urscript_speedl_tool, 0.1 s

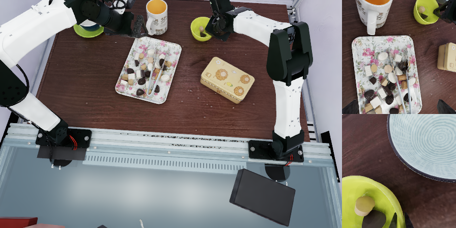R 204 740 661, -2 84 55, 88 27 -38, 8. L -118 570 506, 47 82 33, 86 -34 -37, 94. Camera 780, 1 94 34, 100 -1 0

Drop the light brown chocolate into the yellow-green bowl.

speedl(in_tool([0.003, 0.000, -0.008, 0.03, 0.03, 0.02]), a=5) # right
rq_move(148) # right
speedl(in_tool([0.000, 0.000, 0.000, 0.00, 0.00, 0.00]), a=5) # left
rq_move(0) # left
